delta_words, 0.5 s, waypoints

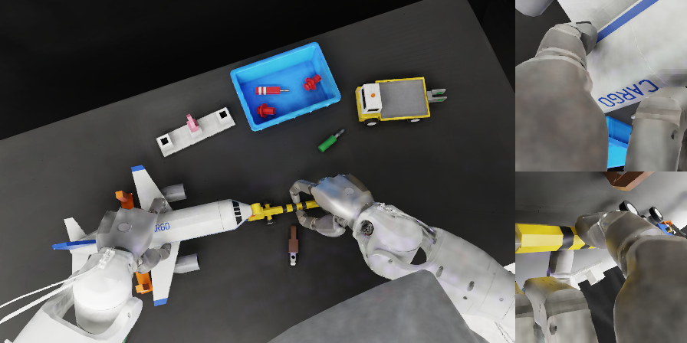R 79 974 129, -56 82 -6, 13 1 -99, 11, tips -38 -90 191, -36 -107 192, -19 -80 96, 0 -82 92, 20 -87 81. L -181 907 75, 12 99 3, -22 0 98, 54, tips -49 70 199, -48 136 200, -17 78 100, 1 80 93, 21 83 84. Camera 998, 0 98 20, 100 0 0

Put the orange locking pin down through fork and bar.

R left 3 down 3 away 3 ccw 1 tipleft 3 open 20t495509504i498493503l500500500 L right 2 near 1 tipright 1 open 22t496491501i496508500m500500500
